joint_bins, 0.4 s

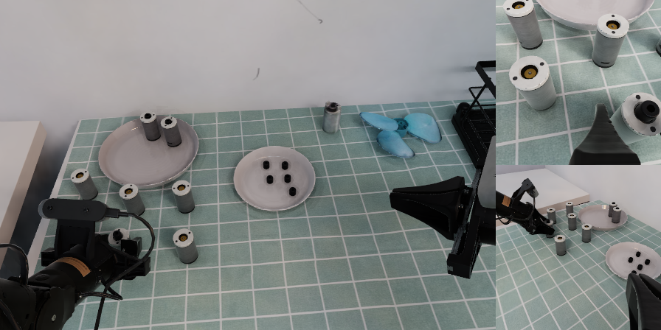R joints 4 82 -30 -79 -54 45, 297 -122 193, 49 81 -32, 85 -52 0, 0. L joints -7 97 -24 0 -31 -1, 352 250 37, 76 -11 -64, -14 -99 0, 43. Camera 18 36 566, 67 3 -74, -1 -100 -5

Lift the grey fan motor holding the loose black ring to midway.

128 128 128 128 128 128 0 128 128 128 128 127 128 35
